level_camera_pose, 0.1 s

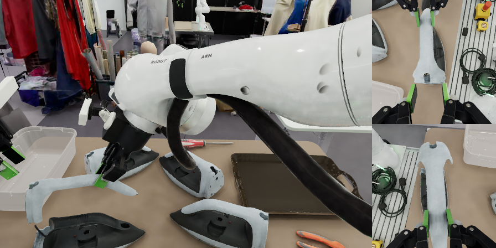R -179 415 443, -55 82 -16, -24 3 97, 31. L -333 346 397, 46 88 10, 26 -3 -96, 46. Camera 625, 2 51 86, 100 -4 0
R455604361445582484476503597031 L417587349546588510526497404046

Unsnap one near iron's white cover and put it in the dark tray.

R470604367445582485479503598000 L421588350546588509524497403045
